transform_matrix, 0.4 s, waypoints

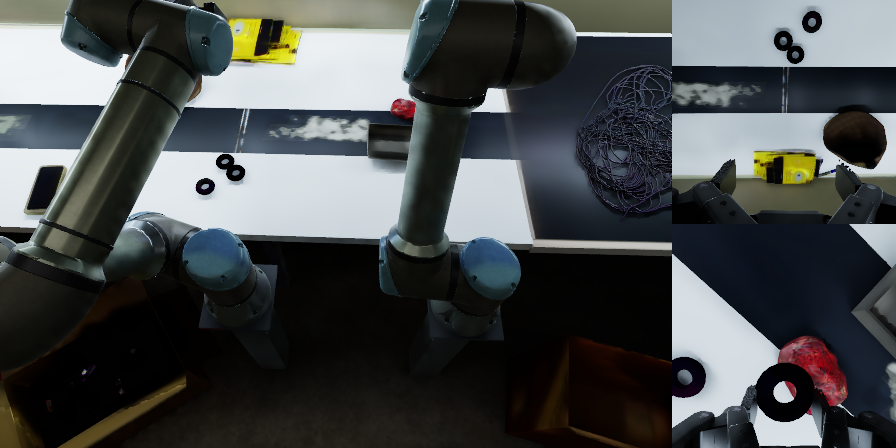R 623 -181 81, 0 0 -100, -67 74 0, 49. L 380 318 420, 48 1 -88, 1 100 2, 88. Camera -347 -1 976, 49 4 -87, 5 -100 -2
right matrix: -0.742 -0.670 -0.002 0.623 -0.670 0.742 0.004 -0.181 -0.001 0.005 -1.000 0.081; gripper: 0.049
left matrix: -0.877 0.008 0.480 0.380 0.015 1.000 0.011 0.318 -0.480 0.017 -0.877 0.420; gripper: 0.088

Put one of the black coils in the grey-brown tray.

right matrix: -0.742 -0.671 -0.001 0.465 -0.671 0.742 0.004 -0.137 -0.002 0.004 -1.000 0.072; gripper: 0.009
